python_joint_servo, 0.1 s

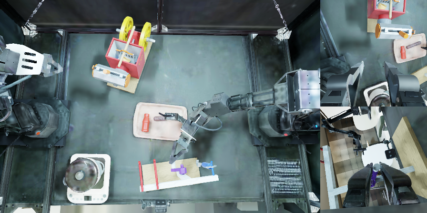R joints -6 19 41 114 64 -53, -149 -36 122, -77 61 -19, 6 -24 -97, 13. L joints 31 -41 19 -2 94 135, 100 301 336, 12 -29 -95, -27 -93 25, 33. Camera -122 33 850, 22 -4 -97, -1 -100 4
right.servo_j([-0.109, 0.327, 0.709, 1.988, 1.121, -0.932])
right.gripper.move(0.013)
left.servo_j([0.547, -0.724, 0.330, -0.037, 1.644, 2.349])
left.gripper.move(0.033)

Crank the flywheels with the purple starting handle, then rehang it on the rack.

right.servo_j([-0.128, 0.347, 0.751, 1.998, 1.150, -0.977])
right.gripper.move(0.000)
left.gripper.move(0.034)
